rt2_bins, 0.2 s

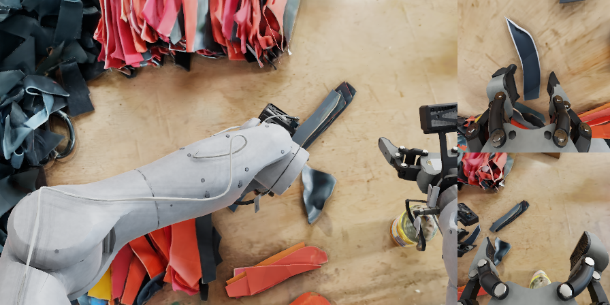R 462 -237 205, 81 14 -57, 16 -99 -2, 121. L 423 23 15, 9 8 -99, -52 -84 -12, 45. Camera 191 50 1025, 27 1 -96, 4 -100 0

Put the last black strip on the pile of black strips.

0 128 128 128 128 128 128 0 128 128 128 128 127 128 170
